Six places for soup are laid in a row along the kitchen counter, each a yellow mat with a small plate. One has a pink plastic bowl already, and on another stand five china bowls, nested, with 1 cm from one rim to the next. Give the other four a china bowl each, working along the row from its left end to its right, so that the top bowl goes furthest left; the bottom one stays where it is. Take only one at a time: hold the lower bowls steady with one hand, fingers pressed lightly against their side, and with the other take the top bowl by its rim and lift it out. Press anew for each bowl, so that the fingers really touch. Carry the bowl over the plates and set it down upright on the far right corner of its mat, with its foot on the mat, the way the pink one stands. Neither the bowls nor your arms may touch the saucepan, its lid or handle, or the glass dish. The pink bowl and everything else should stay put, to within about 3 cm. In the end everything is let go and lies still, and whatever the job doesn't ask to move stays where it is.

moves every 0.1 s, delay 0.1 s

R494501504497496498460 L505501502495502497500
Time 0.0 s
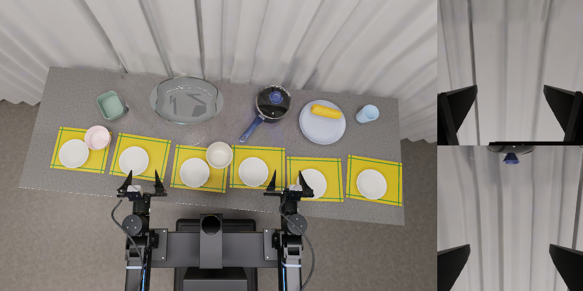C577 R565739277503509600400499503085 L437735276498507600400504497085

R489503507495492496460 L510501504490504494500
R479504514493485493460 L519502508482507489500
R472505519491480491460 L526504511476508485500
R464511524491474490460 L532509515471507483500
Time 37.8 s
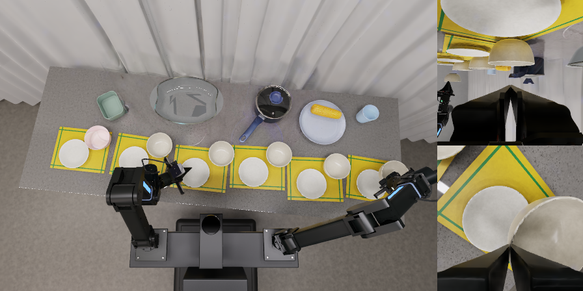C577 R677778271524596515578472556002 L474786284581539544452503588000

R534521516499513500499
R522530509500508498499
R513541502500504499499
R511545501
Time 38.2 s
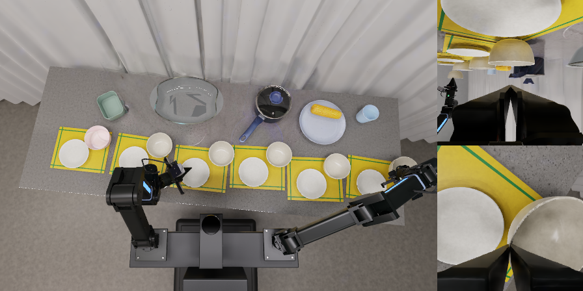C577 R692784279526596512586471542002 L474786284581539543452503588000

R507537500
R503529499498500500499
R502519499
R502515499
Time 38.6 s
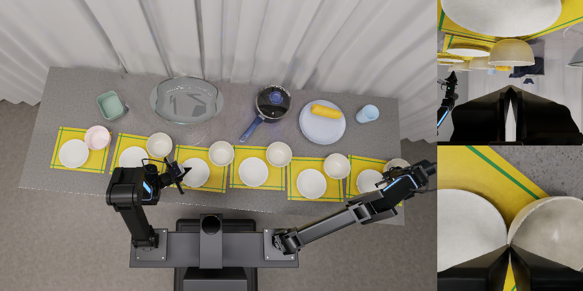C577 R694797279526596511587471541002 L474786284581539543452503588000

R502509499
R501509498
R500509497
R500508497
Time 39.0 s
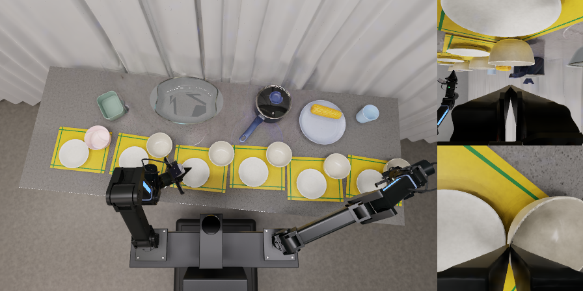C577 R695798280527595512586470541002 L474786284581539543452503588000

R499508497
R499508497
R499508497
R499507497
R498507497
R498506497
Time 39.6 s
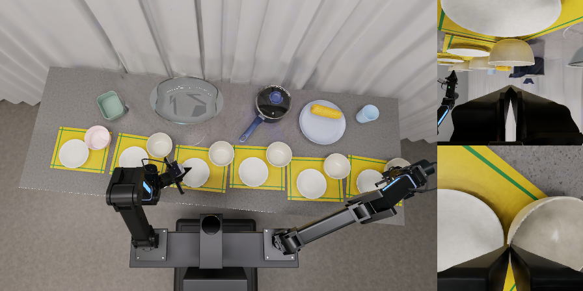C577 R695798280528595512586469541002 L474786284581539543452503588000

R498506497
R497506497499501501540 L498498499500500500540
R497505497499501501540 L496497499500500500540
R494494497499500502540 L494494497500500500540
R493479498500500501540 L493492496500501500540
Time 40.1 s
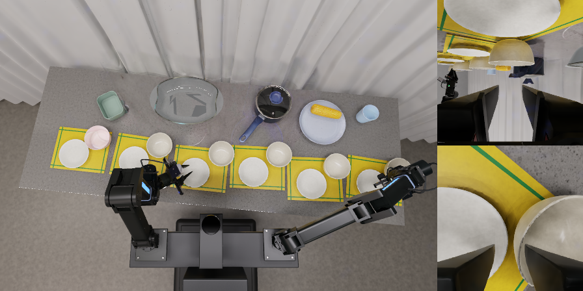C577 R695800279528596510586471541038 L473785283581539544451503587036

R483460493500500500540 L493492496500501500540
R475448489501500499525 L493493495500501500527
R470450486501500498509 L493493495500500500511
R467459484 L494493496
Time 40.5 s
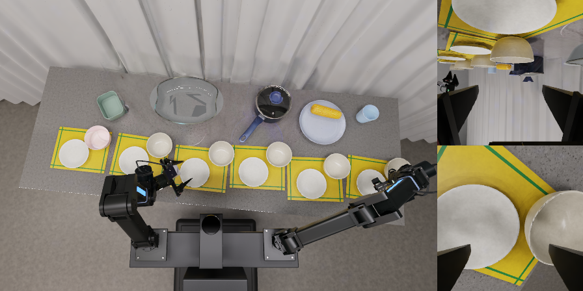C577 R687788275526596509587472541084 L470783281581540543452504587083

R472473486 L495494497
R481479491 L496495497
R492487496 L498497498
R497492499
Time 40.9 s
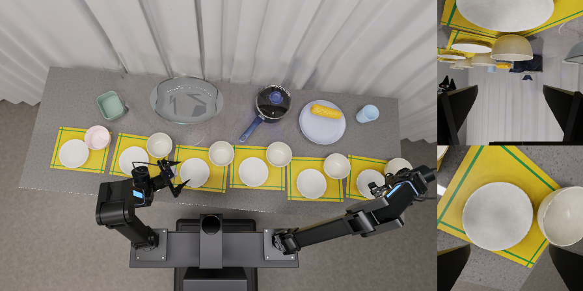C577 R677779270527596509587472541084 L468781280581540543451504587084

R500495500
R499495500
R500494500
R500494500
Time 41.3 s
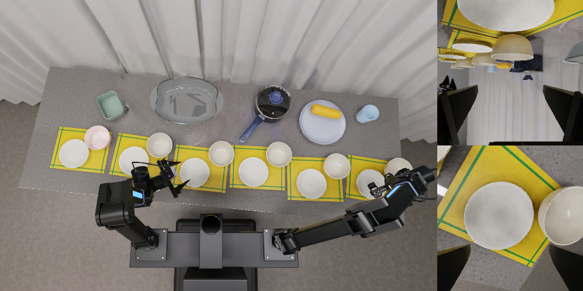C577 R677779270527596509587472541084 L468780280581540543452504587084

R500495501
R499498501
hold
hold
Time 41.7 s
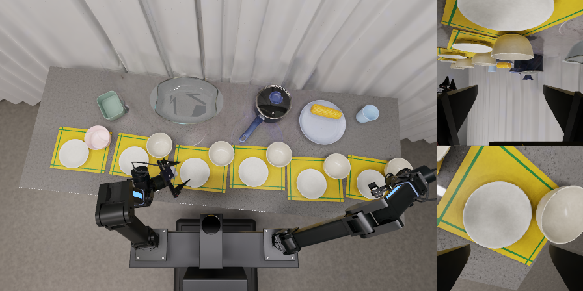C577 R677777270528596510586471541084 L468780280581539543452504587084

hold
hold
hold
hold
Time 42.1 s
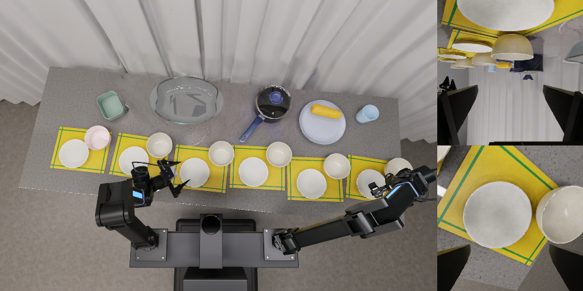C577 R677777270528596510586471541084 L468780280581539543452504587084

hold
hold
hold
hold
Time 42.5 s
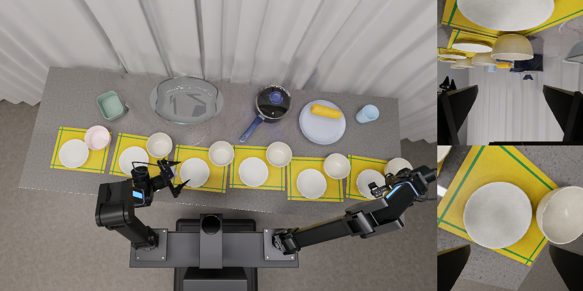C577 R677777270528596510586471541084 L468780280581539543452504587084

hold
hold
hold
hold
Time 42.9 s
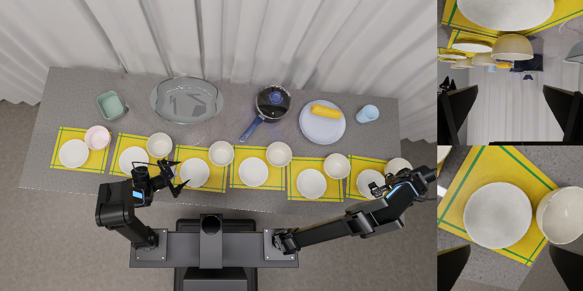C577 R677777270528596510586471541084 L468780280581539543452504587084

done
